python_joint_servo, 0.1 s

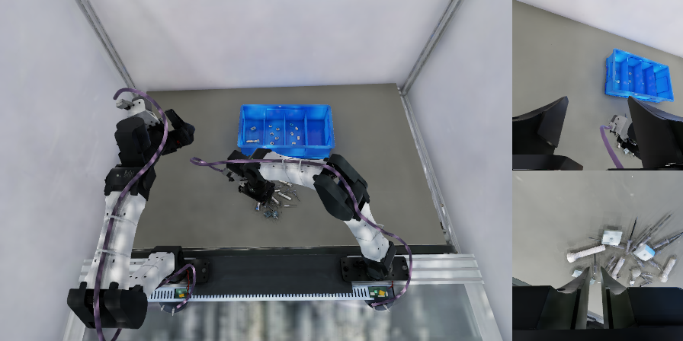R joints 56 126 97 -58 2 0, 224 25 26, 3 5 -100, 83 -55 0, 14. L joints -2 56 59 -25 7 -23, 332 267 301, 92 -14 -37, 2 -92 39, 84. Camera -149 21 952, 47 3 -88, -1 -100 -4
right.servo_j([0.970, 2.197, 1.685, -1.005, 0.027, -0.004])
right.gripper.move(0.014)
left.servo_j([-0.030, 0.977, 1.022, -0.433, 0.119, -0.394])
left.gripper.move(0.084)

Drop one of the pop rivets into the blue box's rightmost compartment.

right.servo_j([0.974, 2.202, 1.654, -0.973, 0.030, -0.006])
